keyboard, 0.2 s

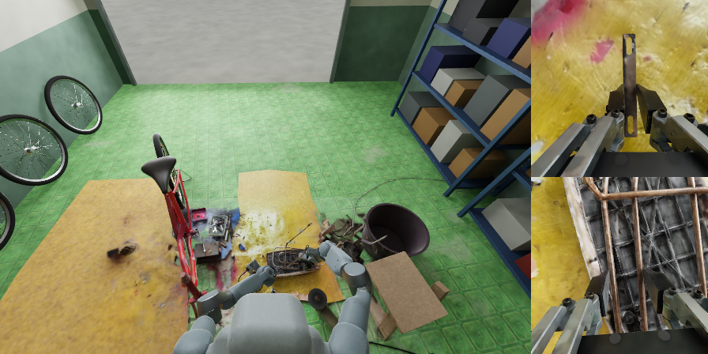R 208 1488 573, -44 90 4, 9 0 100, 38. L -101 1536 541, -30 90 32, 73 0 68, 14. Camera 1548, -1 74 67, 100 1 0

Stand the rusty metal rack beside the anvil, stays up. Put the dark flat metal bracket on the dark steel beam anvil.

R> r1 x38 L> x14
